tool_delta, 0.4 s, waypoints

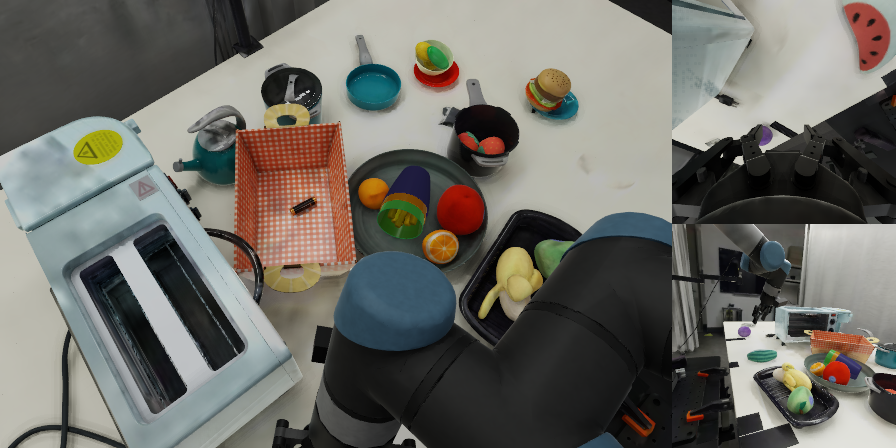R -6 534 -35, -16 88 -44, 98 11 -13, 64. Camera 677, 0 89 46, 100 0 0

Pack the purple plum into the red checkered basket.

R416437576501499500501
